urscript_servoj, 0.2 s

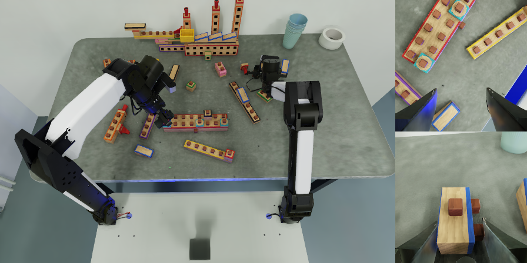R joints 2 138 91 19 9 6, 639 -313 16, 86 -14 -49, -16 -99 0, 43. L joints -31 93 91 -75 10 23, 273 107 183, 7 -26 -96, -82 -56 10, 52. Camera -125 -9 823, 48 1 -88, -1 -100 -1
servoj([0.0389, 2.4044, 1.5830, 0.3362, 0.1576, 0.1080]) # right
rq_move(131) # right
servoj([-0.5456, 1.6178, 1.5802, -1.3120, 0.1715, 0.4036]) # left
rq_move(106) # left

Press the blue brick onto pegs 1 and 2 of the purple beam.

rq_move(255) # right
servoj([-0.5547, 1.7039, 1.6381, -1.4069, 0.2188, 0.5459]) # left
rq_move(105) # left
